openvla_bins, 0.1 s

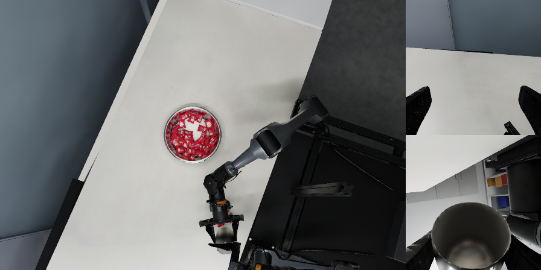R 81 381 1304, 19 98 6, 97 -18 -14, 69. L 20 385 1074, -91 -15 40, 23 -96 18, 100. Camera 1463, 0 -17 -98

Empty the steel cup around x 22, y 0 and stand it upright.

128 128 128 129 128 129 150 128 128 128 128 128 128 255
